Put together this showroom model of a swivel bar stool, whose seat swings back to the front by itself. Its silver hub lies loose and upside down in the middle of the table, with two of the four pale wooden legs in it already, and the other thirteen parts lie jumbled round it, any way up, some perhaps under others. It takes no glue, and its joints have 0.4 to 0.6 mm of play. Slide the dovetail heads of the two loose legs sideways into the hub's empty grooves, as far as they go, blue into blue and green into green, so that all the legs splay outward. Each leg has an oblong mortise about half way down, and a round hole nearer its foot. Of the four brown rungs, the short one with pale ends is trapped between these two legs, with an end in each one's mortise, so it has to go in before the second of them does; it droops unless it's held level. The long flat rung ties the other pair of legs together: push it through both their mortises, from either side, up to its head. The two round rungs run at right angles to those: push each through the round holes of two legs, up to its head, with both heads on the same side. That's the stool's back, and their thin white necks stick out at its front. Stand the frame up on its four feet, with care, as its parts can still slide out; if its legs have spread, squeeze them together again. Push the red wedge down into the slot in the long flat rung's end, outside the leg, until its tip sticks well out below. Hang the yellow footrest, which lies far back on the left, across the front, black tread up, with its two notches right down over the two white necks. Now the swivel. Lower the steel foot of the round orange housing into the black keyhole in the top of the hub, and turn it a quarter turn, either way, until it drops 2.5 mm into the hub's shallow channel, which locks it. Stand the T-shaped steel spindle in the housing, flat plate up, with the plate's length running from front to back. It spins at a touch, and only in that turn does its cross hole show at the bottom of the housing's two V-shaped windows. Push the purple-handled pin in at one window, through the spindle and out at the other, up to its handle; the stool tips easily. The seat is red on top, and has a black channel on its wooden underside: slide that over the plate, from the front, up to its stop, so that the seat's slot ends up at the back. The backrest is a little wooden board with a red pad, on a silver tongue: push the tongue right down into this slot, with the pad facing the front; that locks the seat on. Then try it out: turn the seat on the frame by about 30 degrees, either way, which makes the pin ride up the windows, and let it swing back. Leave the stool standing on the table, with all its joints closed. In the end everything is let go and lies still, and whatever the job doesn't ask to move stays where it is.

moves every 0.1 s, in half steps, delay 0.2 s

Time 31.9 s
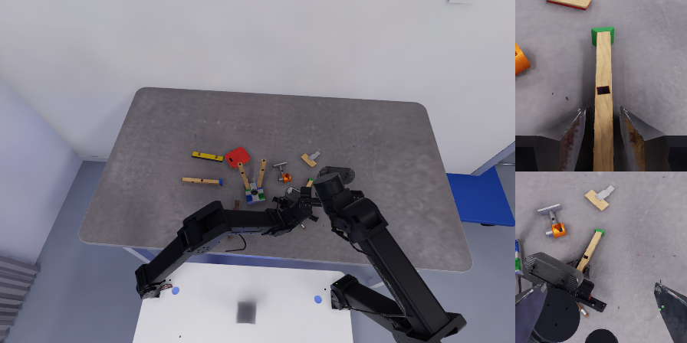C560 R548688337506576564600500492088 L541745359540560570588498452015

L500498500500500500487
L500498500500500500487
L500496500500500500487
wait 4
L500484500
L500472500
L498464504498498496490
L498462506496496492490
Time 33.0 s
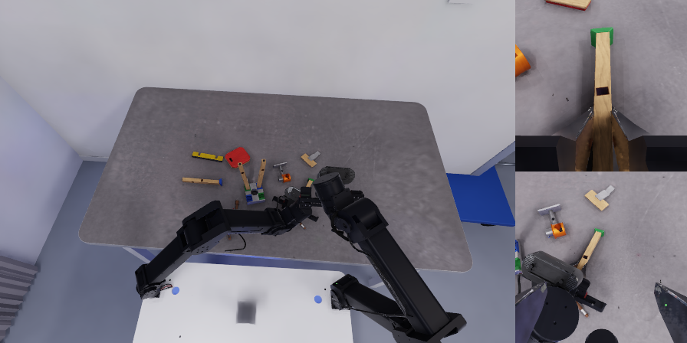C560 R548688337506576564600500492088 L540744359539561569588498452013

L490466510491492486490
L486466511489490482490
L481466515485488477490
L477466517481486475490
L471464517479482471490
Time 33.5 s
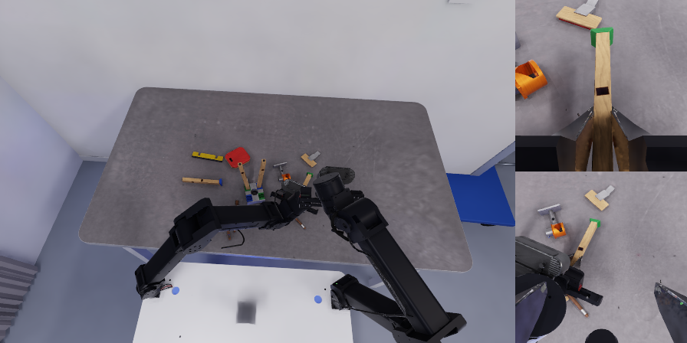C560 R548688337506576564600500492088 L538735361542561567589487457013

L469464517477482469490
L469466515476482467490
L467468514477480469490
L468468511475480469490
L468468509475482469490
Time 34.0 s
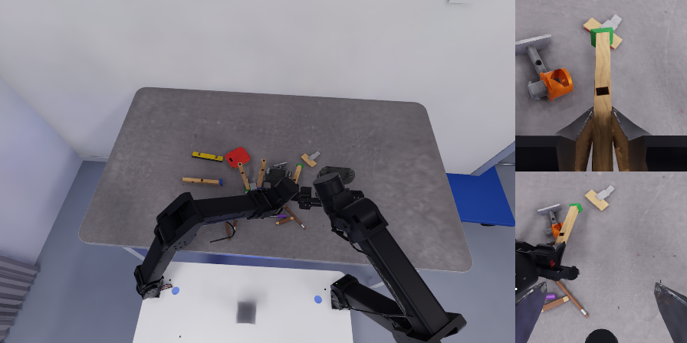C560 R548688337506576564600500492088 L531727365546562563588462473013

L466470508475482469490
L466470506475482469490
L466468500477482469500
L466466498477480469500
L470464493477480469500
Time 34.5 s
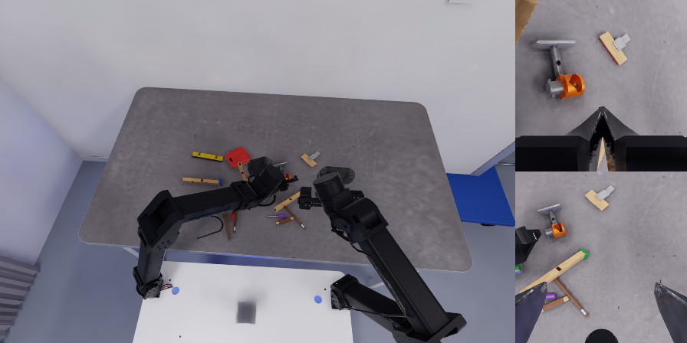C560 R548688337506576564600500492088 L522718368552562559577437498000

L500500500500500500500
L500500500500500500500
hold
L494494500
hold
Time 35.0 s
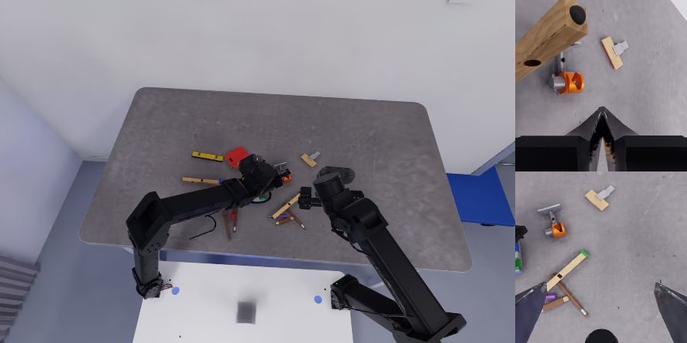C560 R548688337506576564600500492088 L519714368554561558571430507000

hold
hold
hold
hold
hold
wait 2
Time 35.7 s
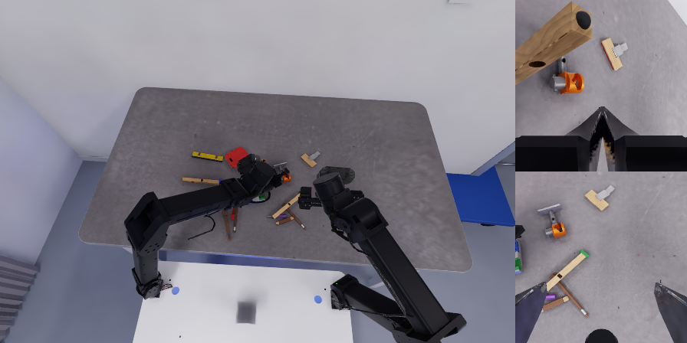C560 R548688337506576564600500492088 L519714368554561558571430507000

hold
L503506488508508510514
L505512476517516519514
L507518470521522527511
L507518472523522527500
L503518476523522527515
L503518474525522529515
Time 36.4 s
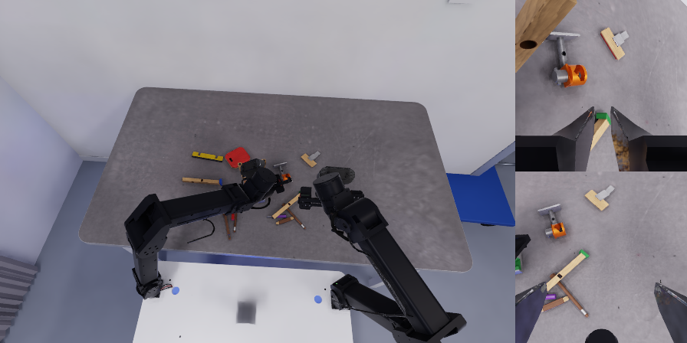C560 R548688337506576564600500492088 L520717363554562557578438494014

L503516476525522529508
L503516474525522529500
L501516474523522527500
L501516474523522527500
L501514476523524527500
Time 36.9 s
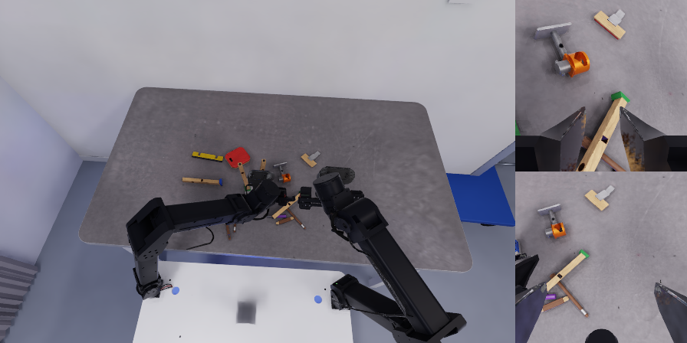C560 R548688337506576564600500492088 L520722356551563559586458470028

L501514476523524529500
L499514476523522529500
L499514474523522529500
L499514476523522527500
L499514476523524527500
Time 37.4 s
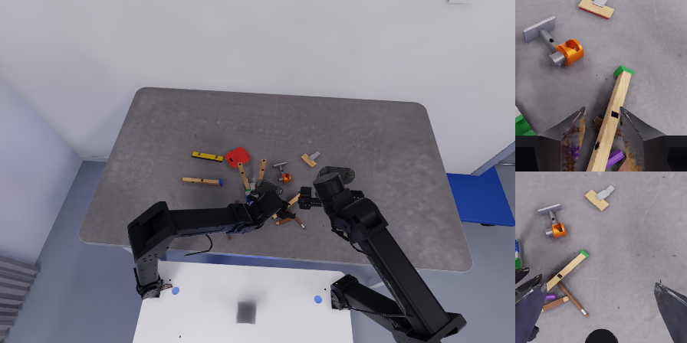C560 R548688337506576564600500492088 L520727349548564560584486448028

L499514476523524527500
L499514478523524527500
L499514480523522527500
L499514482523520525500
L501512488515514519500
